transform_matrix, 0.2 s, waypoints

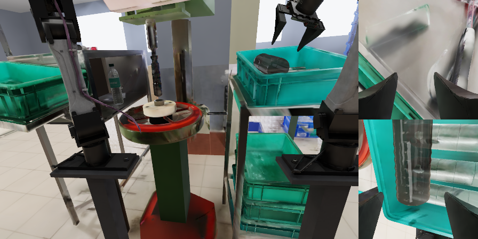R 279 -281 292, 59 27 -76, 4 -95 -31, 86. L 369 639 395, 73 56 -40, 65 -75 12, 50. Camera -404 -5 277, 93 15 -34, 13 -99 -7
right matrix: 0.807 0.037 0.590 0.279 -0.152 -0.952 0.267 -0.281 0.571 -0.305 -0.762 0.292; gripper: 0.086
left matrix: 0.233 0.647 0.726 0.369 0.347 -0.752 0.560 0.639 0.909 0.121 -0.400 0.395; gripper: 0.050

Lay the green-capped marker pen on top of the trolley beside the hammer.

right matrix: 0.807 0.037 0.590 0.279 -0.152 -0.951 0.268 -0.281 0.571 -0.306 -0.762 0.292; gripper: 0.087
left matrix: 0.144 0.743 0.654 0.327 0.406 -0.647 0.645 0.661 0.903 0.172 -0.395 0.390
